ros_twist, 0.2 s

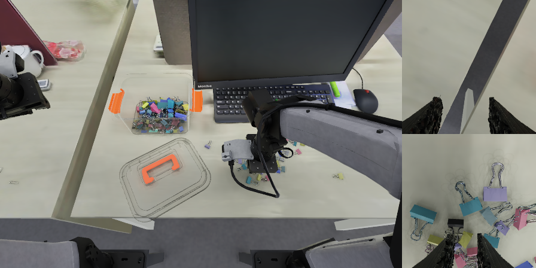R 251 -156 31, -1 0 -100, 100 -1 -1, 21. L 340 393 190, 36 17 -91, 42 -91 0, 40. Camera 45 -9 564, 50 1 -86, 0 -100 -1

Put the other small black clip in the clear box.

right_twist: {linear: {x: -0.007, y: 0.004, z: -0.010}, angular: {x: 0.00, y: -0.04, z: -0.04}}
right_gripper: {position: 0.022}
left_twist: {linear: {x: 0.000, y: 0.000, z: 0.000}, angular: {x: 0.00, y: 0.00, z: 0.00}}
left_gripper: {position: 0.039}
